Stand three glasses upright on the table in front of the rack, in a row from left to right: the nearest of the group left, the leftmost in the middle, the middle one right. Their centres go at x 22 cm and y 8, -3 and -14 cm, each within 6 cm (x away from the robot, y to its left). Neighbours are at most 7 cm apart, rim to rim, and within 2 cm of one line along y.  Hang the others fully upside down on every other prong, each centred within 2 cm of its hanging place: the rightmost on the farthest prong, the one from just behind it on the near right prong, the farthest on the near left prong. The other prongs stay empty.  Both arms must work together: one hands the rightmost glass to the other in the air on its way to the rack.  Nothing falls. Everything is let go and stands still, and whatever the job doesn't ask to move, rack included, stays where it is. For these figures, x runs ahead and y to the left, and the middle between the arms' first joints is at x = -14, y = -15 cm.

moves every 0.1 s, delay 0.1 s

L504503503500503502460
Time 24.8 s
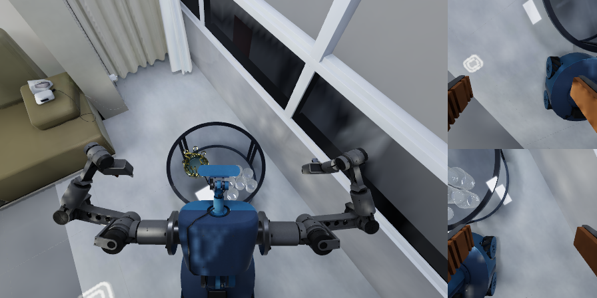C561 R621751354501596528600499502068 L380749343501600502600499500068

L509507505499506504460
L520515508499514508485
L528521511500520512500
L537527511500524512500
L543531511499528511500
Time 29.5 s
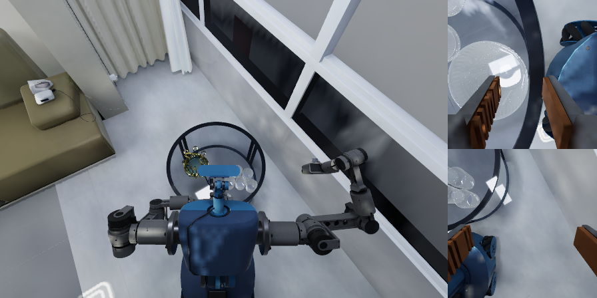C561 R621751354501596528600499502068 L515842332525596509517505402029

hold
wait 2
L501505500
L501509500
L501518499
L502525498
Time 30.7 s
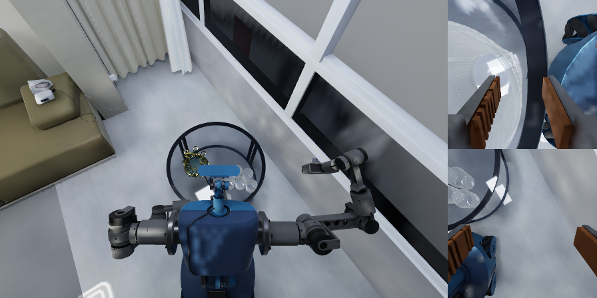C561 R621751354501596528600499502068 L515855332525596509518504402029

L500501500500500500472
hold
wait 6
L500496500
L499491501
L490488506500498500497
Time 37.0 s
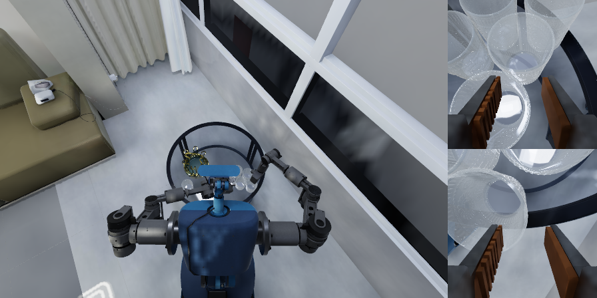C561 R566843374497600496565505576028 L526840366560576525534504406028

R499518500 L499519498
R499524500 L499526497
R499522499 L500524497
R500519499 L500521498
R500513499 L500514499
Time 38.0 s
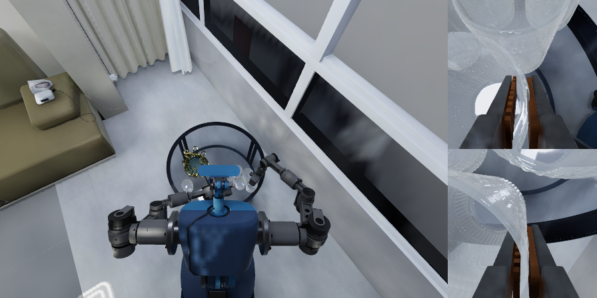C561 R566856374497600496565505576004 L526854365560576525534504406007

L500500500500500500495
hold
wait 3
R501495499 L499496500
R501491499 L498492500
R501477499 L489488500
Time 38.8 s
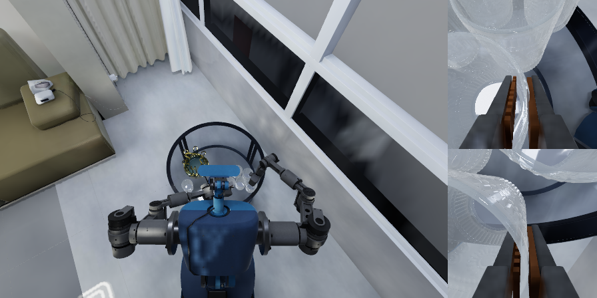C561 R565855373497600496564505577004 L526854364559577525534503406007

R503464498 L480485500501501499494
R502454499500500502497 L463489499501502499494
R499449499500499505497 L449493496501502499494
R487451504499496512497 L440497495
R476455507498495518497 L436500493
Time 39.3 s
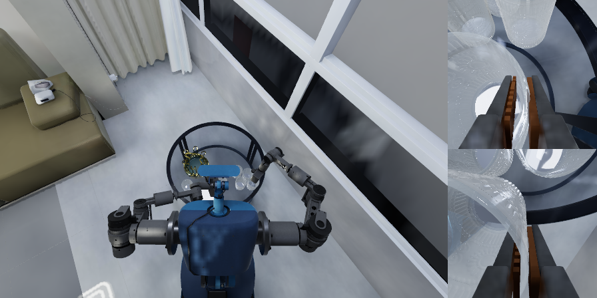C561 R564833372490599495562510578004 L508847362562575524532504405007

R466457513500495525497 L438505493500499501494
R459458518502494530497 L443507492499498502494
R459458519503496530497 L459511495
R458457519505497530497 L473515497500499502494
R458456519506498530497 L488513498
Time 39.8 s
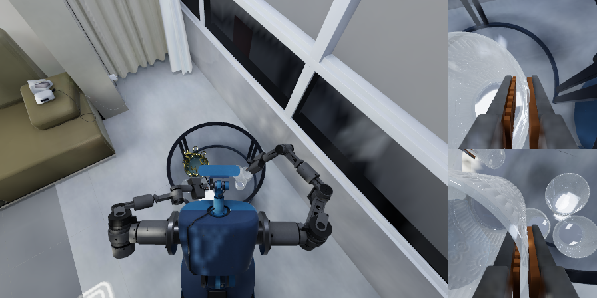C561 R543809380443582494540534585004 L481851359560576525534504406007

R458456518507499530497 L497511499
R459456519508501529497 L500506500
R459455519508502529497
R459455519508504528497 L500500500500500499521
R460456519508506526497 L500500500500500500521
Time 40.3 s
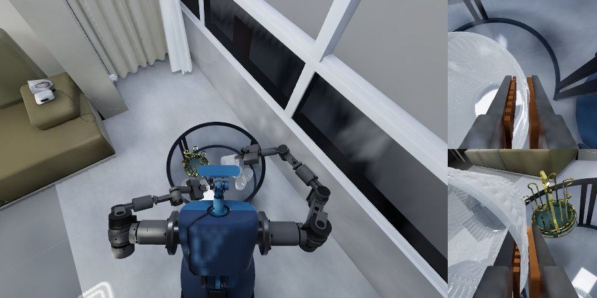C561 R521785392408539505520535592004 L479854358560576525534504406014

R466462516506506522497 L500500500500500500506
R472469514504505518497
R483481509502504511497
R490490504500502505497
R496495502
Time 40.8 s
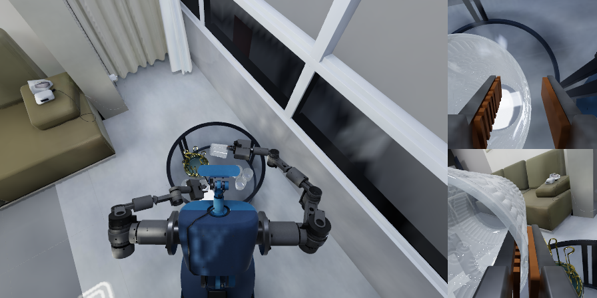C561 R506769399402507516518531593004 L479854358560576525534504406027

hold
hold
hold
L500493500
L500487500
L500474503500497498500
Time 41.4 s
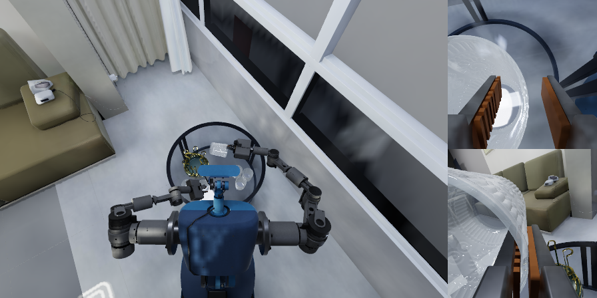C561 R506768400402507517518532593003 L479853358560576525534504406027

L500462505499495496500
L500455509498491490540
L500452513496486484540
L500452515494485480514
L500451517493484477500
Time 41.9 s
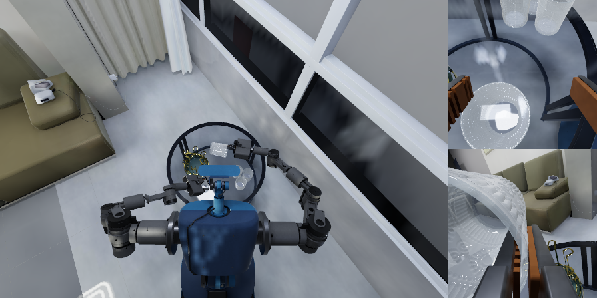C561 R506768400402507517518532593003 L480830362569565532550490414068

L499451518492485475500
L499452517491488475500
L499453517489490475500
L498455517488491475500
L498460516488494476500
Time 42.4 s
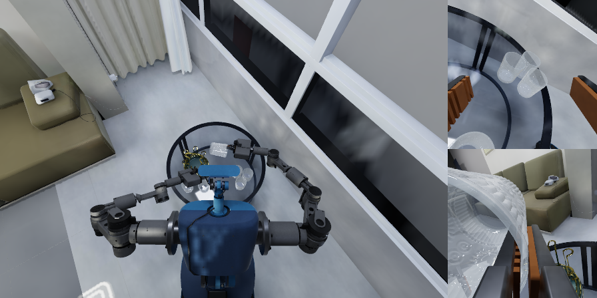C561 R506768400402507517518532593003 L480803372584535542554448434068

L499478508493499486500
L499475508493500486500
L497465513488499479500
L497464514487501478500
L497466513486504479500
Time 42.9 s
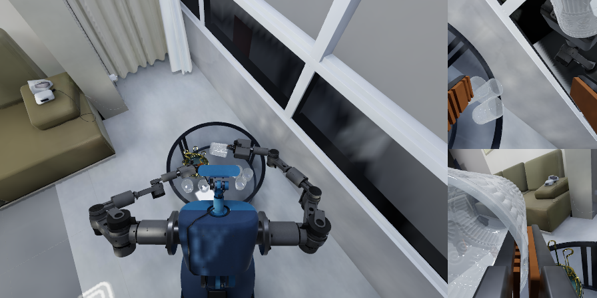C561 R506768400402507517518532593003 L479786378591511541531418452068

L496468512486506480500
L497472512486507483500
L497476512485508485500
L504480511488508489500
L511484510491507492500
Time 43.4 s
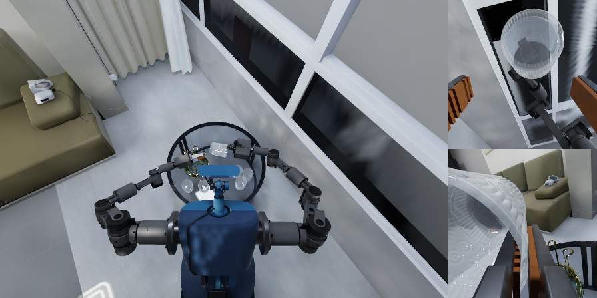C561 R506768400402507517518532593003 L477770385595489529496403478068

L515489506495504496500
L515495504498501499500
L509498502
L503499501
hold
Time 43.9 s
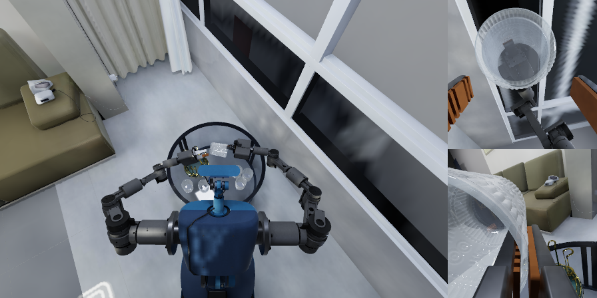C561 R506768400402507517518532593003 L483766387596486525489402485068

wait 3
L503500501
L505501502
L509501503
L513500504
L514499504
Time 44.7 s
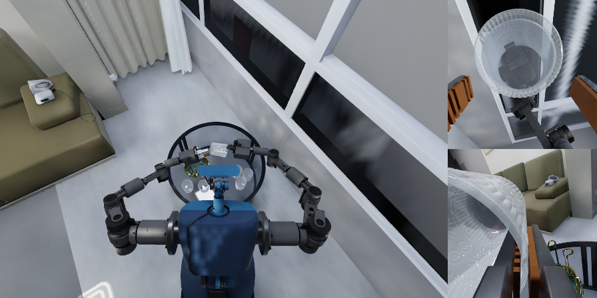C561 R506768400402507517518532593003 L486766389596486525489402485068

L513499504
L510499502
L507499501
L504500501
hold
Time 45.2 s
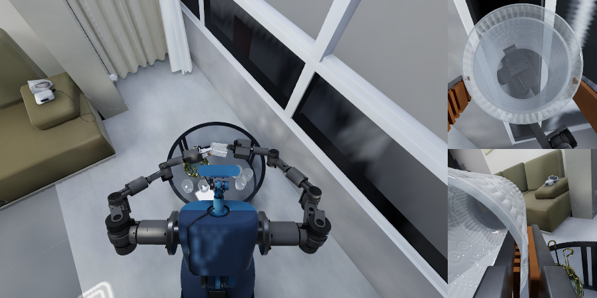C561 R506768400402507517518532593003 L491766390596486525489402485068

L500499500501500500484
L500499500501500500484
L500500500500500500485
L500500500500500500486
L500500500500500500486
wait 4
R500500499500500500524
R500500500500500500524
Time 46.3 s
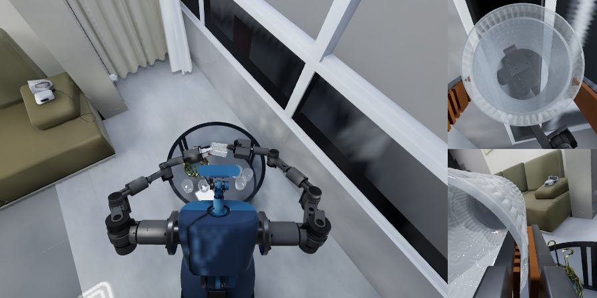C561 R506768399402506517518532593012 L492766390596486525490402485067

R500501500500500500507
R501501500
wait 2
R506500499
R512499498
R524501497500500499500 L498503507502496503490
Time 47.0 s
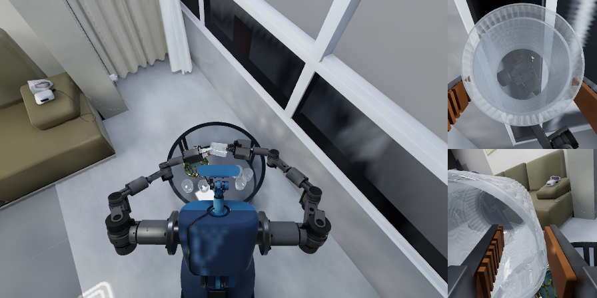C561 R507768398401506516517532593027 L491767391596486526490402485067

R533504495500500497500 L495507514504492506490
R535515496498499490500 L489514522506487511490
R533524496496498485500 L485519529507483517490
R530534498495499479500 L483522529507484521490
R529544501493499475500 L482525530507486525490
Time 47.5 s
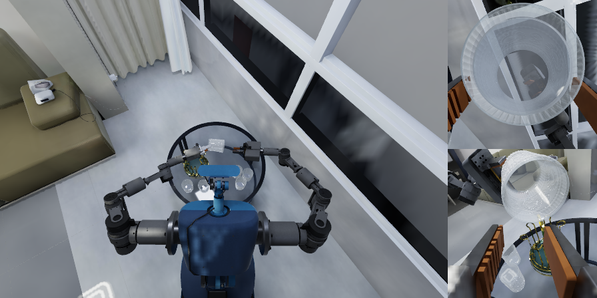C561 R523776396404525514522534592027 L487774402589503545516405474067

R529548501493501474500 L481524528506489527490
R530550501492503473500 L481522526505491528490
R530552500492504473500 L482519525504494527490
R516530500496503485500 L490511513501499516490
R515530500496503485500 L490512512499499517490
